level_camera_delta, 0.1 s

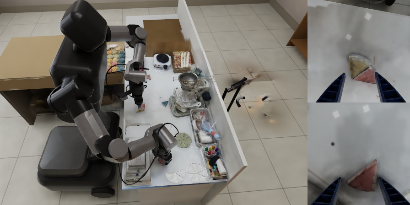R 43 1128 449, -1 100 0, 77 1 -64, 62. L -103 1084 827, 0 100 0, -27 -1 96, 49. Camera 1142, 0 79 62, 100 0 0

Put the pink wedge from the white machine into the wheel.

R501499499500500500499 L500500500500500500500
